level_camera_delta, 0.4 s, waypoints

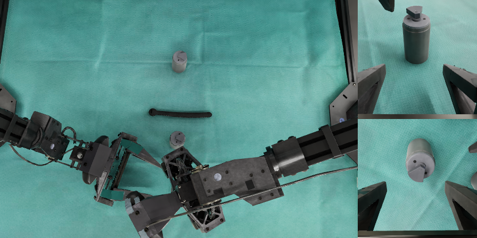R 52 705 10, -6 100 -2, -49 -2 87, 61. L -24 752 32, 92 23 -31, -32 -1 -95, 60. Camera 794, 5 98 22, 100 -5 0

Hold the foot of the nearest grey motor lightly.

R497489497499500503499 L500496498500500499499
